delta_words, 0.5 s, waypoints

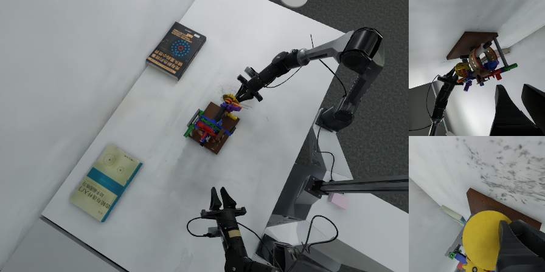R 140 821 383, -69 60 -40, 72 51 -47, 14. L 44 699 -3, -21 47 86, -93 -36 -3, 27. Camera 876, 0 97 26, 100 0 0

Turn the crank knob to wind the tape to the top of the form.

R left 14 down 10 away 18 tipaway 1 cw 2 tipright 1 close 14 L right 0 tipaway 0 close 1
